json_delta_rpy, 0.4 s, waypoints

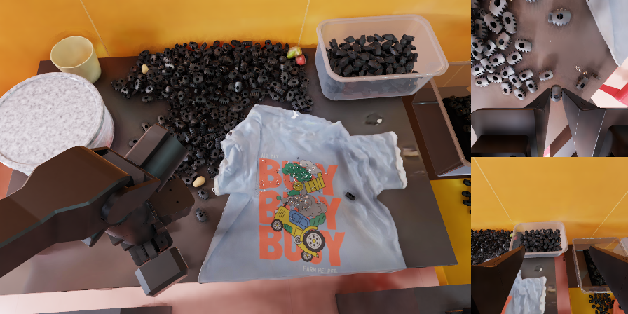R 355 -314 295, 78 0 -62, -2 -100 -2, 86. L 171 187 40, 0 1 -100, -87 -49 0, 13. Camera 65 55 564, 42 -3 -91, -6 -100 0

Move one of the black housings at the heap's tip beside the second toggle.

{"right": {"position": {"x": 0.1, "y": 0.1, "z": 0.3}}, "left": {"position": {"x": -34.5, "y": 21.6, "z": -4.7}, "rotation": {"roll": -0.1, "pitch": -0.1, "yaw": -29.5}, "grip": 0.08}}
